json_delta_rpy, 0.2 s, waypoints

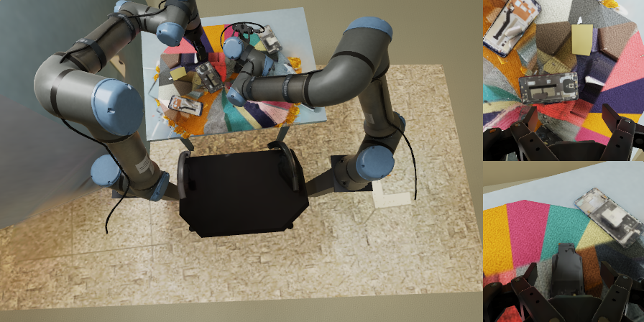R 585 -29 50, 55 -15 -82, -26 -97 1, 88. L 518 168 147, 0 0 -100, 90 44 0, 87. Camera -178 -7 1118, 22 0 -98, -3 -100 -1

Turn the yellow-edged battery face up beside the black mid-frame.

{"right": {"position": {"x": -0.1, "y": -0.2, "z": 0.5}}, "left": {"position": {"x": 2.5, "y": 18.0, "z": -16.1}}}
